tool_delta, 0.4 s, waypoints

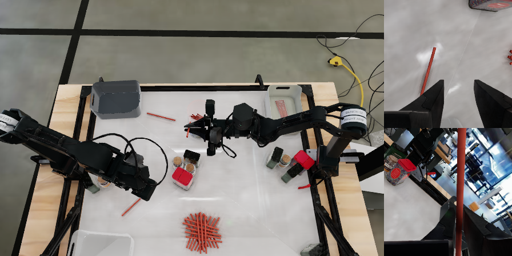R -18 841 393, -99 11 5, -5 -73 68, 5. L -179 914 214, 27 96 -7, 86 -27 -44, 26. Camera 1049, -1 91 42, 100 1 0

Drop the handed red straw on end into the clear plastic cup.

R441526480504497542495 L478474556520492523501
